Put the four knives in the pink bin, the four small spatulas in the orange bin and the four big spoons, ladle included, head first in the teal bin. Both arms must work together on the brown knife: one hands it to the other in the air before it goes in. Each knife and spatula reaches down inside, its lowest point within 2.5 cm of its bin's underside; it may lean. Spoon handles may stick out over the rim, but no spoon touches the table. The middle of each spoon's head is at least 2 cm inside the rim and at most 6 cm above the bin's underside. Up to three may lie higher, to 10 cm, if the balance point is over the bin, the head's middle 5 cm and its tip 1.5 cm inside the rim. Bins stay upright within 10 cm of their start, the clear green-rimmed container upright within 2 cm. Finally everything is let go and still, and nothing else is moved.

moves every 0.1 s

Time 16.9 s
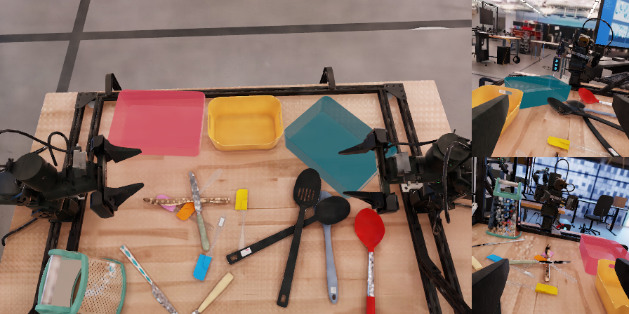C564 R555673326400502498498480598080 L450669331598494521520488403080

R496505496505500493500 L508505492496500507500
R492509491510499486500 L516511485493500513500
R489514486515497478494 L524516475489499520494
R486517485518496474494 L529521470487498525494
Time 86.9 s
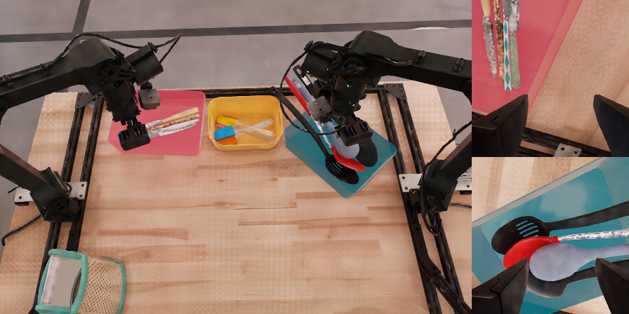C564 R559687363501600499470501595049 L437686363498600500536501407049

hold
hold
hold
hold
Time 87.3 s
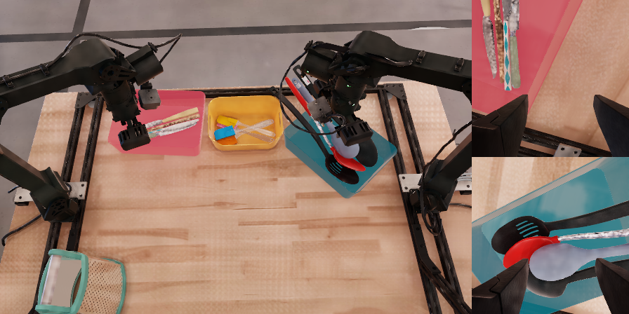C564 R559687363501600499470501595049 L437686363498600500536501407049

hold
hold
hold
hold
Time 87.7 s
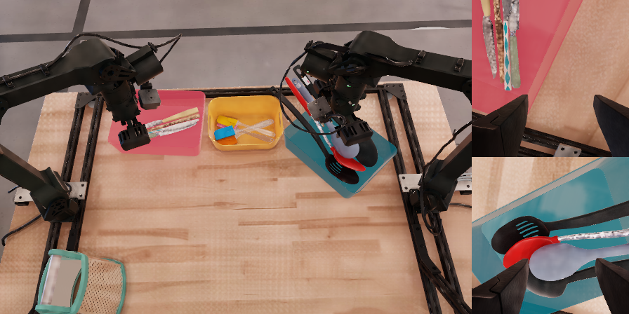C564 R559687363501600499470501595049 L437686363498600500536501407049

done
